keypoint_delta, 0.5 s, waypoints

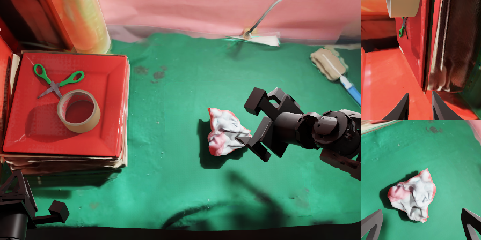R 150 784 277, -54 75 39, 51 -9 86, 89. L -336 821 162, -12 39 91, 1 92 -39, 26. Camera 946, 0 94 34, 100 0 0

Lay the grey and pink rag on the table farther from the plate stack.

done
